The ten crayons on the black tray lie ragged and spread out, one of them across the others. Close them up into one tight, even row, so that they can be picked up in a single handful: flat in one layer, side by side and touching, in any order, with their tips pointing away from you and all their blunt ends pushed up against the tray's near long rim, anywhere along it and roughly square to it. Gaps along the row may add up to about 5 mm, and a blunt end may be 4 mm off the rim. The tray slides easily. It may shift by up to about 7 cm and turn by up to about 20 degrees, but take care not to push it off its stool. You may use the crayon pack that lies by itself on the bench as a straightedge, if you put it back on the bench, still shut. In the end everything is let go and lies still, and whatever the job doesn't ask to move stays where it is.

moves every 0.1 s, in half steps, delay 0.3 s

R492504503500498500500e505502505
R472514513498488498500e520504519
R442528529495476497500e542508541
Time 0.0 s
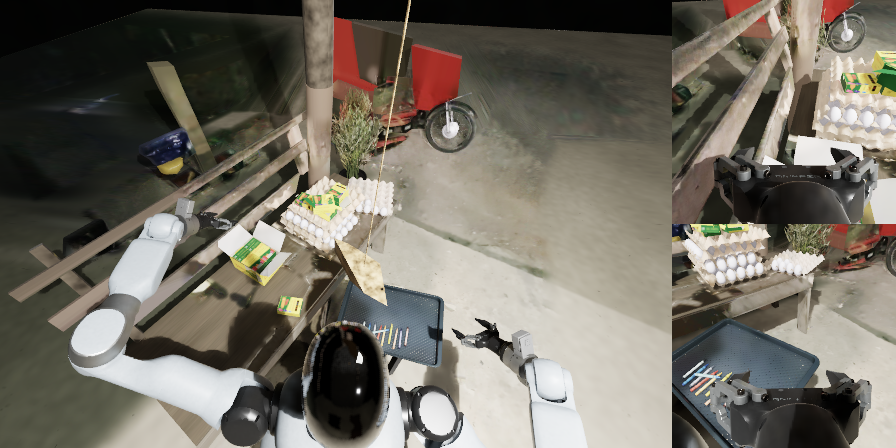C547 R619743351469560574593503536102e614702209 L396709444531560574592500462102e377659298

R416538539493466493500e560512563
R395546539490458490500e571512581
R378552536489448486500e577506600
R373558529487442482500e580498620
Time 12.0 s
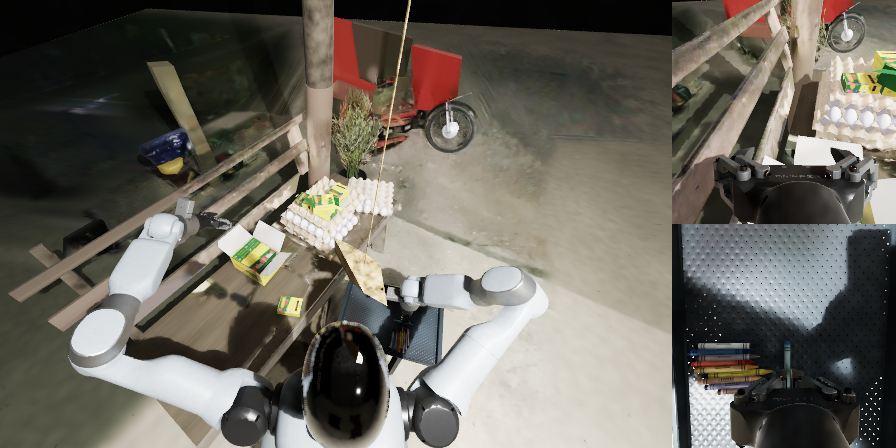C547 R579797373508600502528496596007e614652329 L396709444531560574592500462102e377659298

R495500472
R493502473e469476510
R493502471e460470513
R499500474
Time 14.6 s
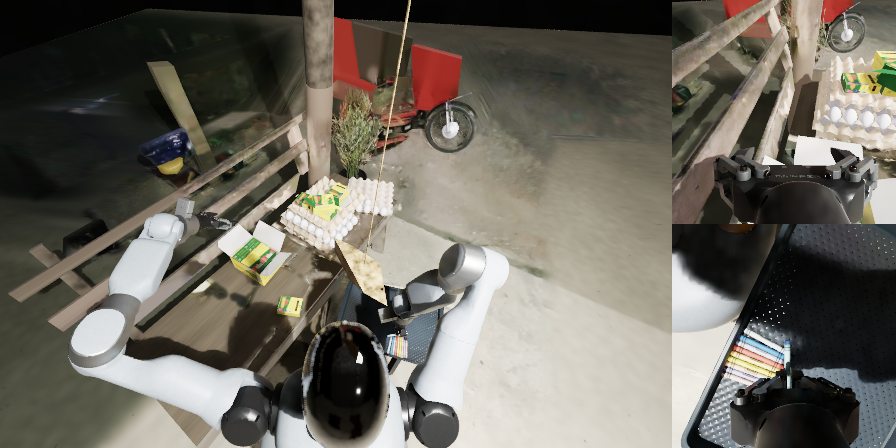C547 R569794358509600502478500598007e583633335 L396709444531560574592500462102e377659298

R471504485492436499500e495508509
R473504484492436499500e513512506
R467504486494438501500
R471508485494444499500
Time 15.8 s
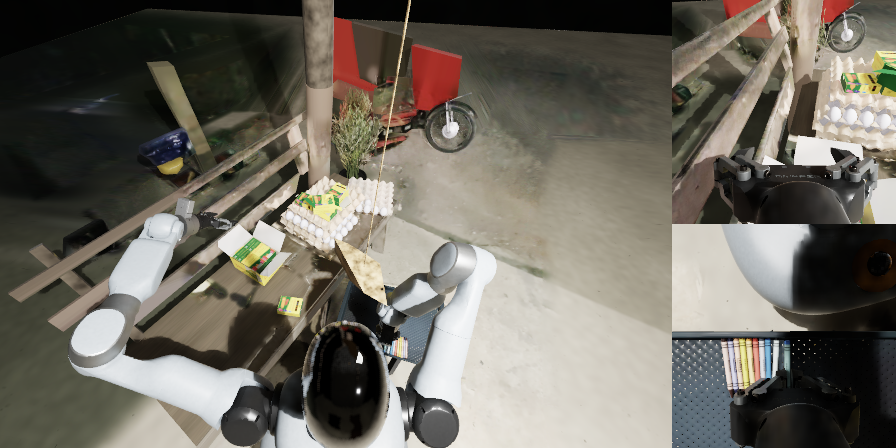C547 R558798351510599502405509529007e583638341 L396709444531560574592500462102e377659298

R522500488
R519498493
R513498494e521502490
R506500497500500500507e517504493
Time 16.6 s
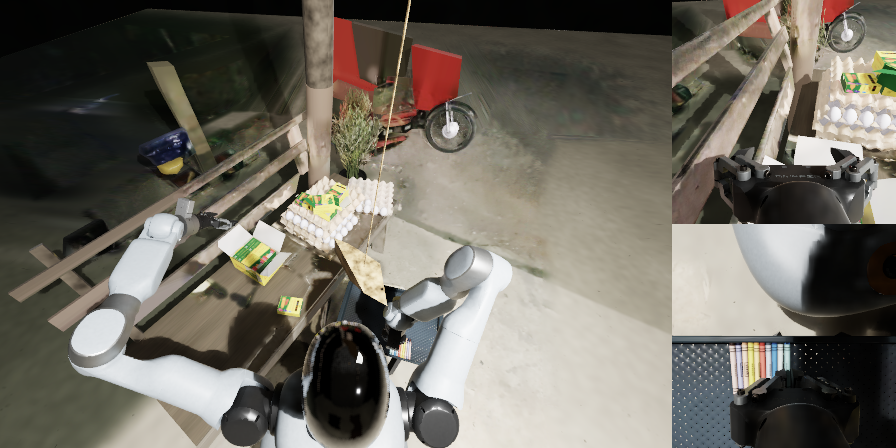C547 R563799348510599502405509529010e591640338 L396709444531560574592500462102e377659298

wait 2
R498498500
R498494500
R498486500
R498480500
R498486502
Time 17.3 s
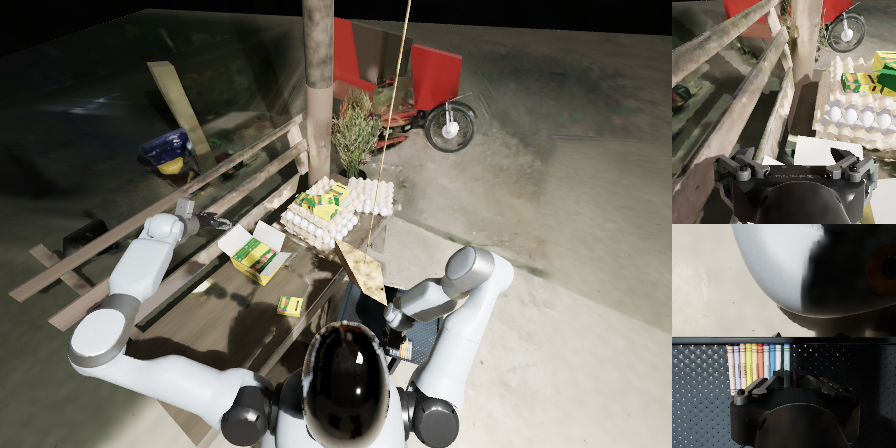C547 R563799347509600502405508529013e592640338 L396709444531560574592500462102e377659298

R498494502
hold
hold
R510500498500500500540
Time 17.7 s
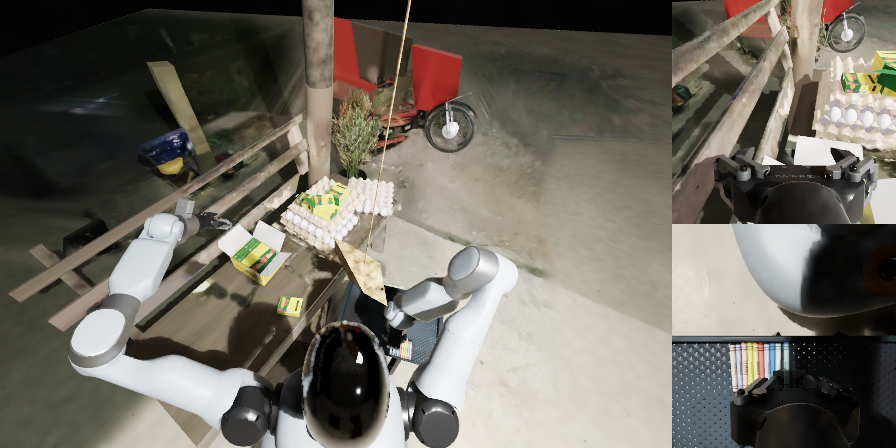C547 R563796347509600502405508529013e592638336 L396709444531560574592500462102e377659298

R519498495500500500540
R529498491500500500540
R533498490500500500540
R535498490500502498540
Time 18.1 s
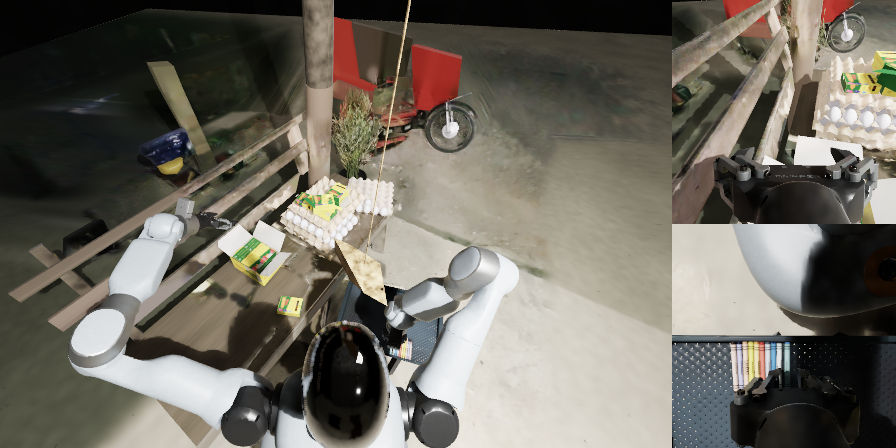C547 R564796347509600502405508529033e593638335 L396709444531560574592500462102e377659298

R533498490500502498531
R523502494500500500516
R517508495500500500506
R509514496
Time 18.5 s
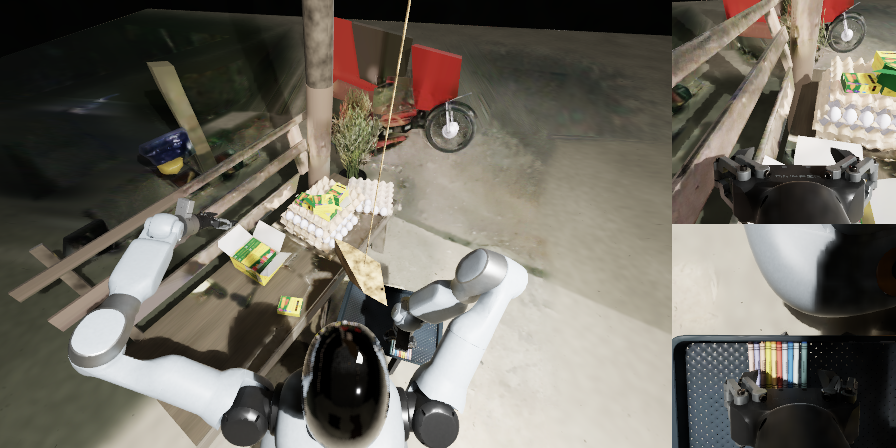C547 R570796345510600502405509529087e595637333 L396709444531560574592500462102e377659298

R506518499
R504516499
R502512500
R502508498498502500482
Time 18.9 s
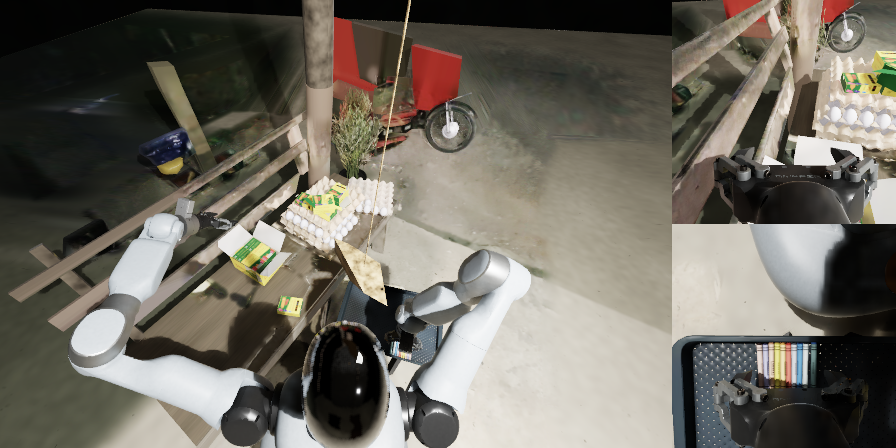C547 R573797345510600502405509529097e597637332 L396709444531560574592500462102e377659298

R500504498500500500482
R500502498500500500487
R499502494
R499502496
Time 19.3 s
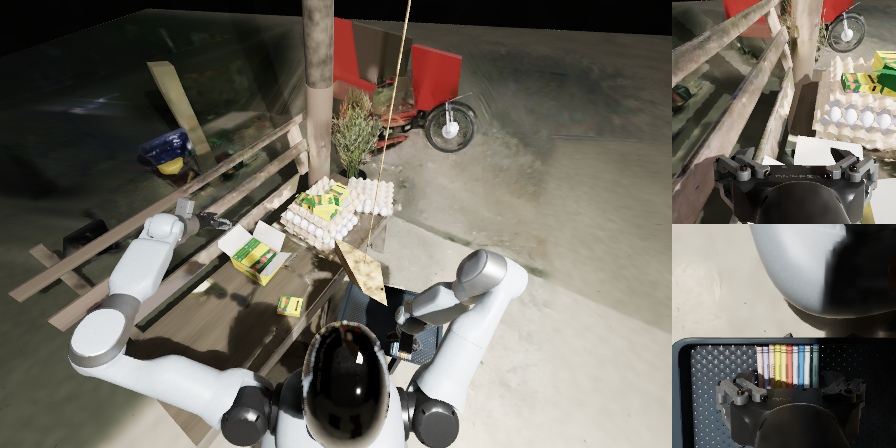C547 R573799344510600501405509529088e597639334 L396709444531560574592500462102e377659298

hold
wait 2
R500502498500500500513
R500502498500500500513
R500500500500500500510
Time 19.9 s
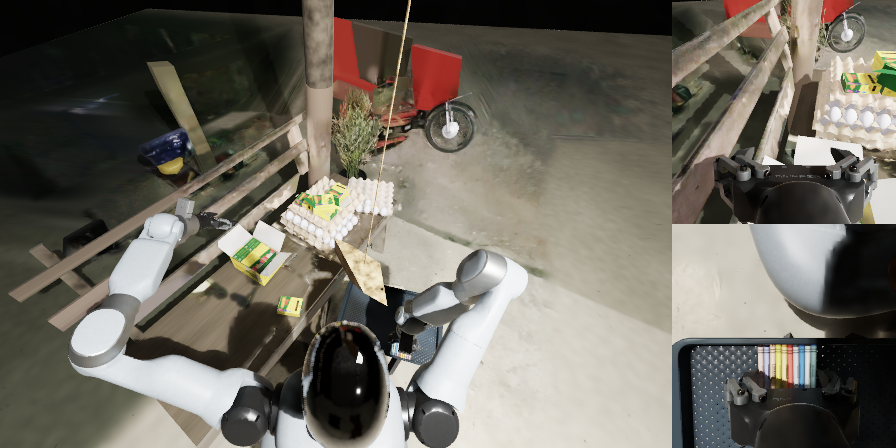C547 R573799344510600501405509529080e597639334 L396709444531560574592500462102e377659298

hold
hold
hold
hold
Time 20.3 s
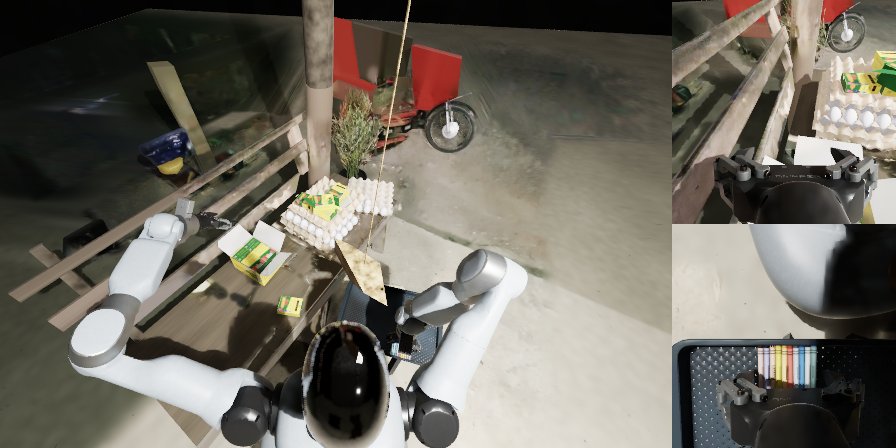C547 R573799344510600501405509529093e597639334 L396709444531560574592500462102e377659298

R500494500
R498486500
R499466504500506500500
R499450508502512500500
R500440522504518501500
R501436528504522501500
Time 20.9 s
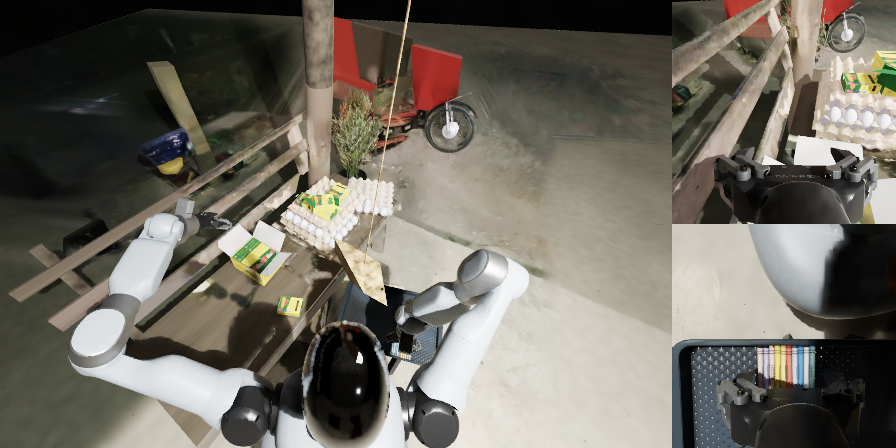C547 R572797344509600501405509530093e597637332 L396709444531560574592500462102e377659298

R504448534506518499500
R504462536506514499500
R504480522502508500500e511494482
R502492514e512500490
